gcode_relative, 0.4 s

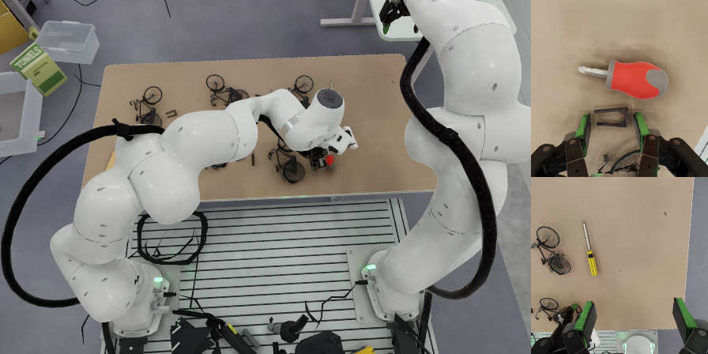R 628 -430 313, 1 0 -100, -2 -100 0, 81. L 368 -182 10, -1 0 -100, -99 -16 1, 47. Camera -143 4 1028, 41 -2 -91, -5 -100 0

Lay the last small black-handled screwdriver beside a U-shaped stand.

T2 G91 G1 X0.5 Y-0.2 Z1.9 A0.0 B0.0 C0.0 S46.8
